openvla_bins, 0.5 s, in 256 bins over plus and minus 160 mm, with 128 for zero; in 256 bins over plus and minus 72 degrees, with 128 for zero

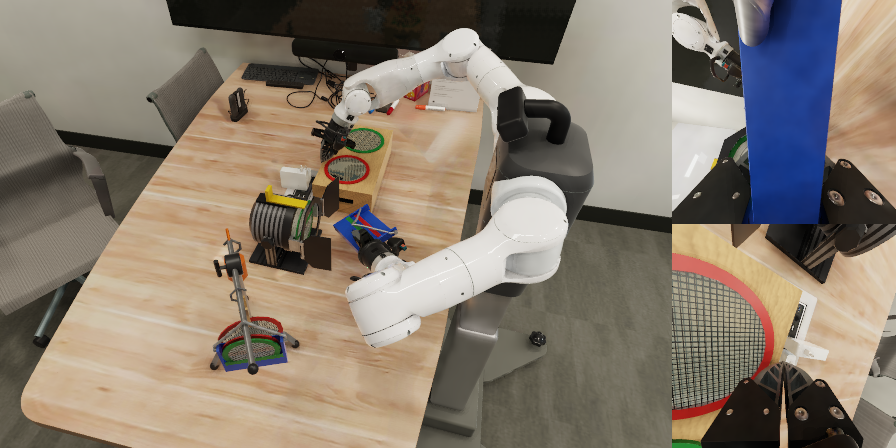R -42 -217 1493, -41 67 63, -91 -23 -34, 0. L 53 36 1267, -41 -43 81, 34 75 57, 21. Camera 1042, 0 -70 -71

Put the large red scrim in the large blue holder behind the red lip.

129 136 135 128 128 128 0 128 128 128 128 128 128 0
